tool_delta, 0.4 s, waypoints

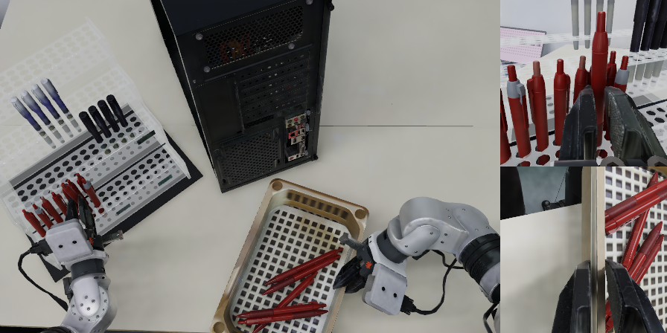R 88 792 190, -58 76 -30, -81 -49 33, 9. L -333 743 320, -29 -1 96, 96 -1 29, 8. Camera 868, -6 89 45, 100 7 0

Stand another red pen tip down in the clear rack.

R500500500500500500491 L487501503499494504492
